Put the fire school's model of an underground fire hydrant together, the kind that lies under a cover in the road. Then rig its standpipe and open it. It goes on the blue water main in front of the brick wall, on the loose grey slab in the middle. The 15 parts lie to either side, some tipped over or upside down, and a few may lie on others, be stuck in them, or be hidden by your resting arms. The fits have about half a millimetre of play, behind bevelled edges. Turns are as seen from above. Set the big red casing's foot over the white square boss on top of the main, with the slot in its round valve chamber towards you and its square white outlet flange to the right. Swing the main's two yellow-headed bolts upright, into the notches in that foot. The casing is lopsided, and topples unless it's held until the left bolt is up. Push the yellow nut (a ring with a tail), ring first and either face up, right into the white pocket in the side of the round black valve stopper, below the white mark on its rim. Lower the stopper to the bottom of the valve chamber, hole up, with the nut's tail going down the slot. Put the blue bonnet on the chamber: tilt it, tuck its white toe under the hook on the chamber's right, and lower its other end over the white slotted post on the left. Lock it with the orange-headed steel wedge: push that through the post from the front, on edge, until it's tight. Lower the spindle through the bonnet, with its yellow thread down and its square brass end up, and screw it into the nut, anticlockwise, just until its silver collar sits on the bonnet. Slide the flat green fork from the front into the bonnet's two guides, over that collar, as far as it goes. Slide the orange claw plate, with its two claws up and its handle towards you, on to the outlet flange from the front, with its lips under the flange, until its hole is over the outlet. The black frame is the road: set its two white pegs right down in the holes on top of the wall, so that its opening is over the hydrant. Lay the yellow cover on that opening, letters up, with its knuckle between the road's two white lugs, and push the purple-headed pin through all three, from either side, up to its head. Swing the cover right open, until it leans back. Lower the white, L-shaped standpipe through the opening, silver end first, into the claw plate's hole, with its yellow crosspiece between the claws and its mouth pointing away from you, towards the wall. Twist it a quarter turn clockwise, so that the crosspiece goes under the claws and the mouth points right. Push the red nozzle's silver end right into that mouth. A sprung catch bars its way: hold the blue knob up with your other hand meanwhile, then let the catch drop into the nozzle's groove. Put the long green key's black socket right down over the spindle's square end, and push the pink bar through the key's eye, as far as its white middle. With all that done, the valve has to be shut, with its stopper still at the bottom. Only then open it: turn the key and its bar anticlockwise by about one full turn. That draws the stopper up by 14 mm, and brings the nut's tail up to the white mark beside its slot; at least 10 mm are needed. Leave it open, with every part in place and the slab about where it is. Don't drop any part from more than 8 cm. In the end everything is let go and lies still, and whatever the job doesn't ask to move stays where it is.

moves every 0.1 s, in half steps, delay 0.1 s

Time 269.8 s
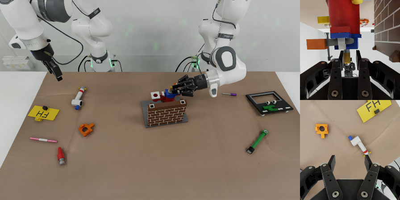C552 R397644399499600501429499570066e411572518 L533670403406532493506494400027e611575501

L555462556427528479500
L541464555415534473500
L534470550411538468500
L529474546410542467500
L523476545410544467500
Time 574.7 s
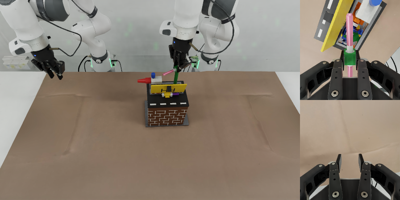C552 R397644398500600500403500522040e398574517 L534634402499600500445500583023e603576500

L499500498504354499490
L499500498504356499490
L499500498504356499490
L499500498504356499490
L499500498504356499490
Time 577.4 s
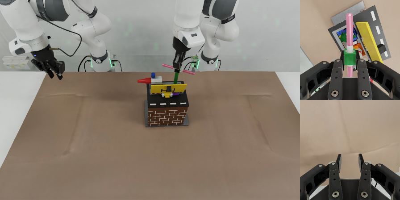C552 R397644398499600500403499523040e398574517 L535635402500600500460500408028e603576500

L497498500498510501527
L496498498498510501515
L496498498498508501500
L498498497498506501500
L498498497
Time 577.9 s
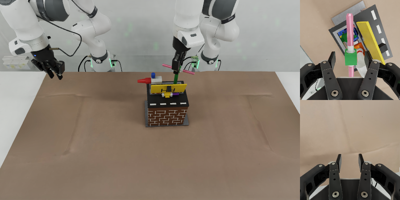C552 R397644398499600500403499523040e398574517 L535635402500600500457500410060e603576500

L498498497
L498498497
L498498497
hold
hold
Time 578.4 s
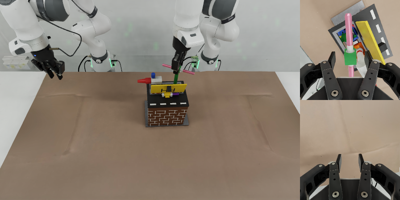C552 R397644398499600500403499523040e398574517 L535634402500600500456500410060e603576500

L500486500
L500472500
L500456500
L502446503
L504460505502522499500
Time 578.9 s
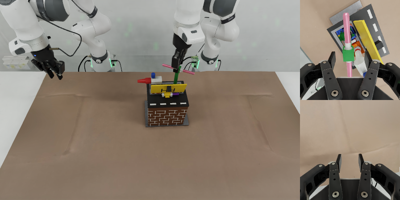C552 R397644398499600500403499523040e398574517 L534630401499600498456498410060e603576500

L502476503503542498500
L502494503503578498500
L501502504503606498500
L501506502502628496500
L501506502502640496500
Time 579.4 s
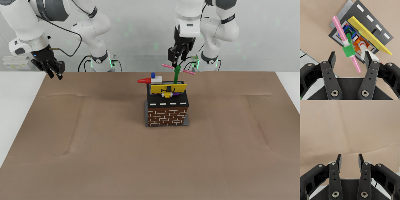C552 R397644398499600500403499523040e398574517 L534626402498600498422497437060e603576500

L501506502502640496500
L501506502503602498500
L501506502503606498500
L501506502502618496500
L501506502502632496500
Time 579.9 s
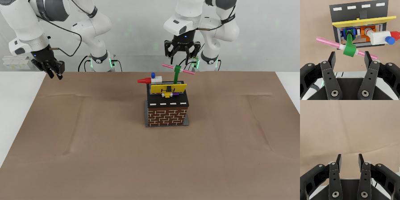C552 R397644398499600500403499523040e398574517 L535626402498600498401498514060e603576500

L501506502503600498500
L501506502502604496500
L501506502502618496500
L501506502502632496500
L501506502503600498500
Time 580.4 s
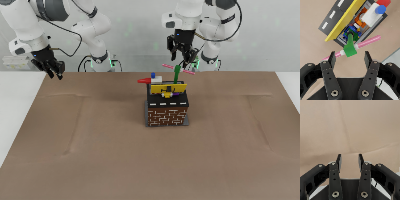C552 R397644398499600500403499523040e398574517 L535626402498600498440500580060e603576500

L501506502502604496500
L501506502502614496500
L501506502502628496500
L501506502502612496500
L501506502503592498500
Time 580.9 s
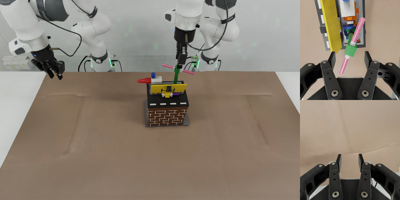C552 R397644398499600500403499523040e398574517 L535626401498600498513502599060e603576500

L501506502503556498500
L501506502503528498500
L501506502503510498500
L501506502503504498500
L501506502
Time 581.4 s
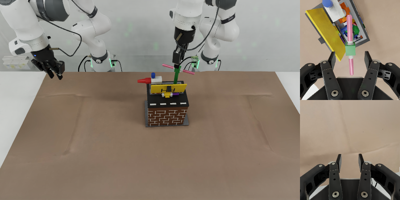C552 R397644398499600500403499523040e398574517 L535626401499600498543502590060e603576500

L501506502
L501504502
L500504497
L502502496
L501500494
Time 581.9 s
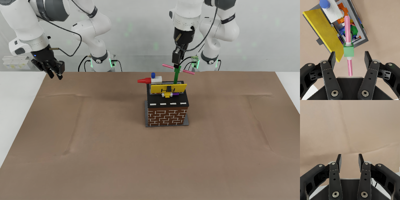C552 R397644398499600500403499523040e398574517 L535626402499600500544501590060e603576500

L499498496
hold
hold
hold
hold
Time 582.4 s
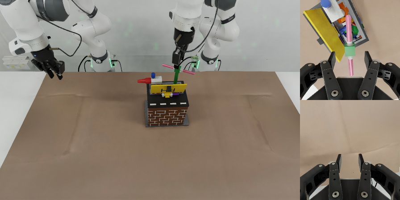C552 R397644398499600500403499523040e398574517 L535626402500600500544500590060e602577499

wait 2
L501510502
L501518502503498500500
L501528502
L501534502
L501536504
L501536504
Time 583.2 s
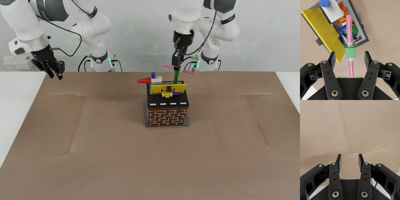C552 R397644398499600500403499523040e398574517 L535629401501600501544498590060e602577498

L501534504
L501534504
L501526504
L502518506
L502510506
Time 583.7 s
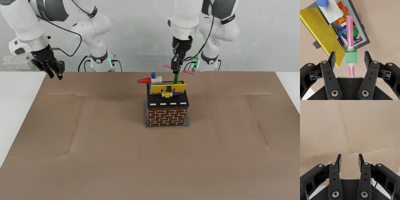C552 R397644398499600500403499523040e398574517 L535634401501600502544498590060e602577498

L502506506
L502506506
L502506506
L503506508500498503460
L505502509500498503460
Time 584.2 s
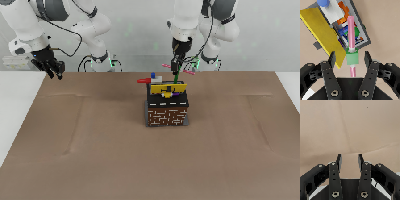C552 R397644398499600500403499523040e398574517 L534635401501600502544498590059e602577498

L504498512500498503460
L503496510500498503460
L501496507501498502473
L499496506501498502477
L500498503503498500477
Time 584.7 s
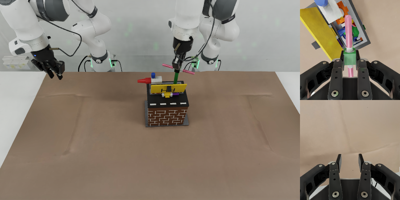C552 R397644398499600500403499523040e398574517 L535635402500600501544500590023e603576500

L500498503502498499477
hold
hold
hold
hold
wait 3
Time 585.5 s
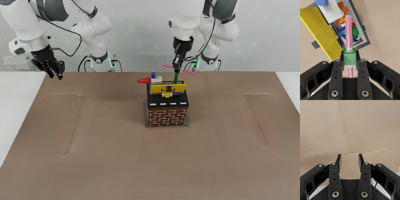C552 R397644398499600500403499523040e398574517 L535635402499600501543499590023e603576500

hold
hold
hold
hold
hold
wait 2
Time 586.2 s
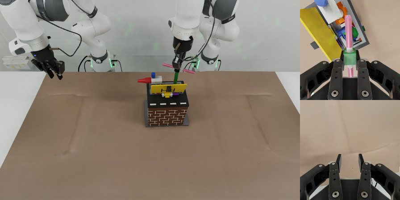C552 R397644398499600500403499523040e398574517 L535635402500600502543499590023e603576500

hold
L499500496
L499500496
L499500496
L499500496
L501500494500480500490
L502502493498460501490
L502502493498426501490
L501502494498400501490
L501502494498378501490
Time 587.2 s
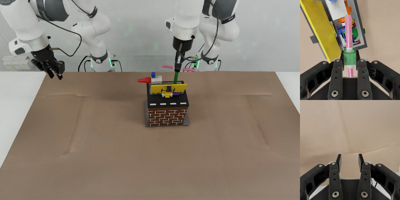C552 R397644398499600500403499523040e398574517 L535634402500600502519498598023e603576500

L501504494498366501490
L501504494498362501490
L501506494498360501490
L501506494498358501490
L501506494498358501490
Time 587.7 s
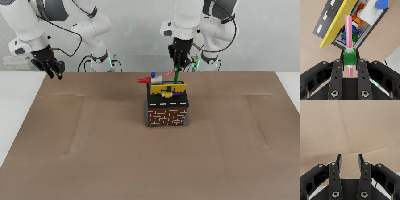C552 R397644398499600500403499523040e398574517 L535634402499600501435498576023e603576500

L501506494498358501490
L501506494498358501490
L502508493498358501490
L502508493498358501490
L502508493498358501490
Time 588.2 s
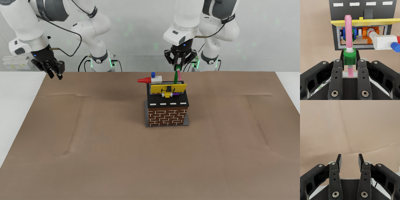C552 R397644398499600500403499523040e398574517 L534634402499600501401499489023e603576500

L502508493498358501490
L502508493498362501490
L502508493498366501490
L502508493498390501490
L503508495498412501490
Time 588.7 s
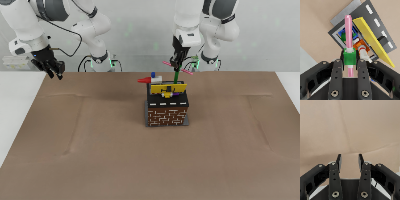C552 R397644398499600500403499523040e398574517 L534634402499600500449500414023e603576500

L503510495498446501490
L503510495498472501490
L503510495498488501490
L503510495
L503510495
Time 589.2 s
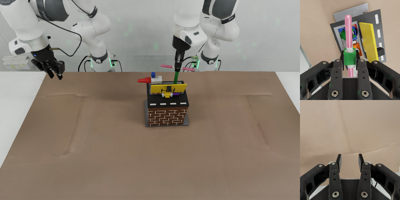C552 R397644398499600500403499523040e398574517 L534634402499600500476500403023e603576500

L503510495
L503510495
L503510495
L503510495
L502508496
